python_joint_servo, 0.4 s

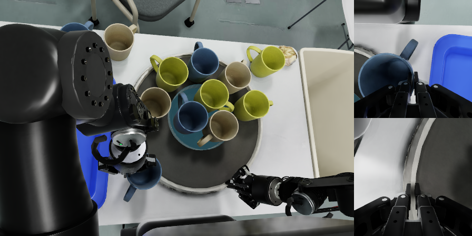R joints 36 -37 -16 104 0 -29 -5, 139 -172 40, 10 34 -94, 88 41 24, 9. L joints -110 8 54 -108 -13 -14 22, 169 153 152, -27 -6 -96, -7 100 -5, 6. Camera 149 207 874, 21 -24 -95, 0 -97 24
right.servo_j([0.625, -0.651, -0.280, 1.818, 0.004, -0.515, -0.082])
right.gripper.move(0.009)
left.servo_j([-1.928, 0.131, 0.936, -1.878, -0.221, -0.245, 0.390])
left.gripper.move(0.006)

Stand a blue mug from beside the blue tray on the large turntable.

right.gripper.move(0.008)
left.servo_j([-1.842, -0.122, 0.794, -1.259, -0.031, -0.808, 0.513])
left.gripper.move(0.000)
